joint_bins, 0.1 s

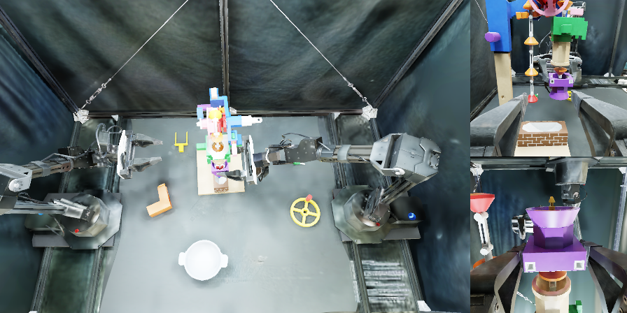R joints -26 3 36 128 35 39, 120 21 202, -5 97 -25, -100 -5 0, 56. L joints 71 -15 70 67 -87 -35, 148 205 243, 3 -98 19, -100 -2 5, 48. Camera -251 -6 1043, 43 -2 -90, -2 -100 2

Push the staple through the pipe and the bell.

128 125 126 122 125 136 185 128 128 128 128 128 128 203
